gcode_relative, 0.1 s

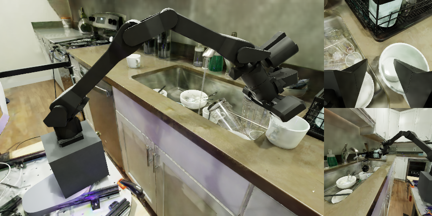R 501 -375 68, 52 -42 -74, -55 -83 8, 49. Camera -41 -500 345, 54 67 -50, 78 -63 0

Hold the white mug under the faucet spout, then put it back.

G91 G1 X0.1 Y0.0 Z0.3 A0.0 B0.0 C0.0 S46.8
